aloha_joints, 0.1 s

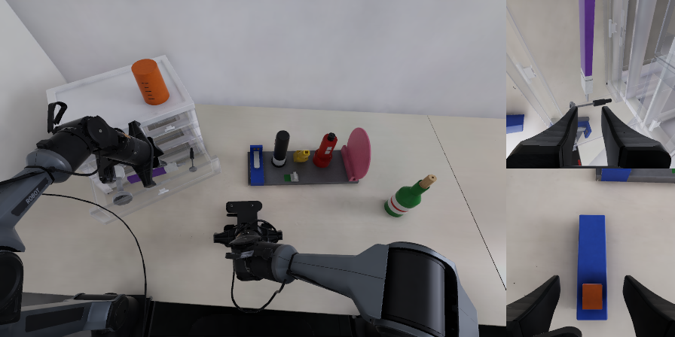R joints 65 108 -60 -45 42 99, 212 21 59, 50 5 -86, 10 -99 0, 65. L joints -1 85 -60 -18 48 -98, 346 263 176, 39 -21 -90, 87 40 29, 24. Camera 3 -2 709, 53 3 -85, 7 -100 1
[-0.019, 1.486, -1.044, -0.315, 0.832, -1.719, 0.24, 1.130, 1.880, -1.049, -0.781, 0.729, 1.724, 0.66]

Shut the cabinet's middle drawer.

[-0.018, 1.469, -1.056, -0.300, 0.846, -1.732, 0.24, 1.130, 1.880, -1.049, -0.780, 0.729, 1.722, 0.67]
